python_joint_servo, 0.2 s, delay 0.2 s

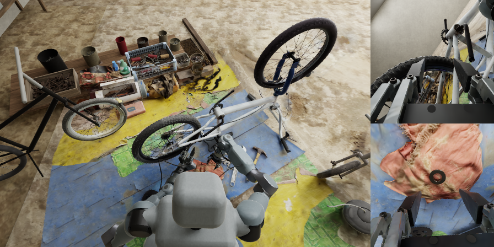R joints -23 60 -23 71 156 -17 86, 434 -141 165, -24 24 -94, -71 -71 0, 61. L joints 76 -58 9 -127 38 22 -15, 435 12 494, 92 -38 7, -18 -58 -80, 44. Camera -100 38 1635, 52 1 -85, 3 -100 0
right.servo_j([-0.395, 1.053, -0.404, 1.234, 2.720, -0.301, 1.492])
right.gripper.move(0.061)
left.servo_j([1.324, -1.009, 0.154, -2.218, 0.667, 0.381, -0.253])
left.gripper.move(0.044)

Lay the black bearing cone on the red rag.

right.servo_j([-0.396, 1.053, -0.405, 1.237, 2.721, -0.300, 1.494])
right.gripper.move(0.062)
left.gripper.move(0.045)
